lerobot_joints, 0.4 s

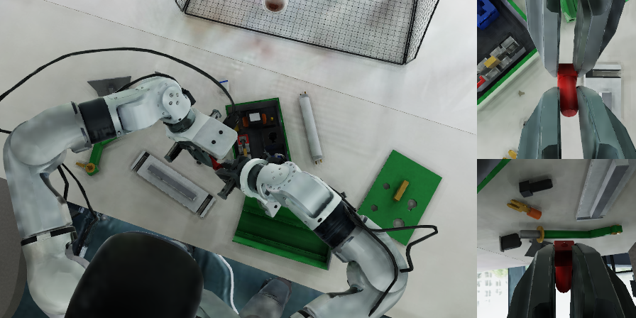R joints -76 -52 60 -15 -102 -51 -14, 267 20 101, 12 67 -73, -96 26 8, 12. L joints -104 55 -93 5 -52 24 -65, 275 42 115, -20 -47 -86, -96 25 9, 10. Camera 83 -81 889, 26 10 -96, 33 -95 -1
{"right_j1.pos": -75.7, "right_j2.pos": -51.9, "right_j3.pos": 59.9, "right_j4.pos": -15.2, "right_j5.pos": -102.3, "right_j6.pos": -51.1, "right_j7.pos": -13.9, "right_grip.pos": 15, "left_j1.pos": -103.6, "left_j2.pos": 55.1, "left_j3.pos": -93.2, "left_j4.pos": 4.7, "left_j5.pos": -52.3, "left_j6.pos": 23.7, "left_j7.pos": -65.3, "left_grip.pos": 12}

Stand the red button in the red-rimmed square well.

{"right_j1.pos": -76.0, "right_j2.pos": -51.7, "right_j3.pos": 59.9, "right_j4.pos": -14.7, "right_j5.pos": -102.0, "right_j6.pos": -51.5, "right_j7.pos": -14.1, "right_grip.pos": 33, "left_j1.pos": -103.5, "left_j2.pos": 54.9, "left_j3.pos": -93.2, "left_j4.pos": 5.2, "left_j5.pos": -52.2, "left_j6.pos": 23.5, "left_j7.pos": -65.6, "left_grip.pos": 0}
